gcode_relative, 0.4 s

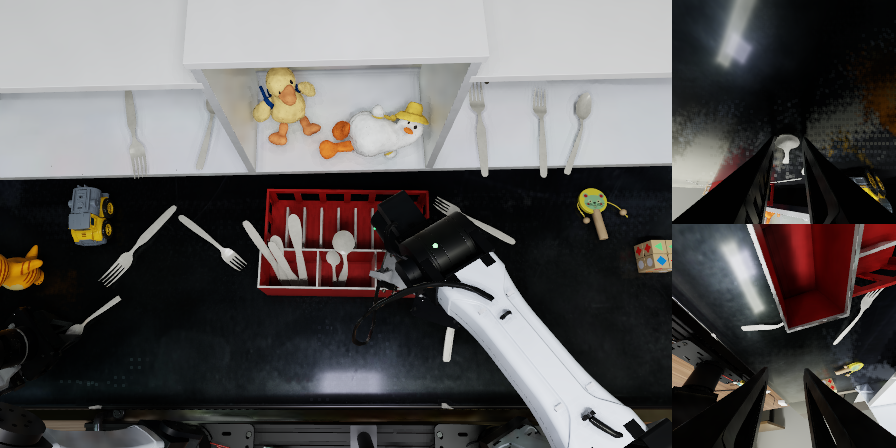R 233 -163 150, -1 -32 -95, 94 -32 10, 34. L 182 481 14, 23 -24 -94, 75 66 2, 27. Camera 147 -3 848, 27 2 -96, 0 -100 -2

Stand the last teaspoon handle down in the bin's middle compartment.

T1 G91 G1 X-7.4 Y-37.6 Z-43.1 A2.0 B5.4 C-39.8 S33.2
T2 G91 G1 X3.2 Y3.0 Z15.4 A0.0 B-0.3 C0.0 S14.2
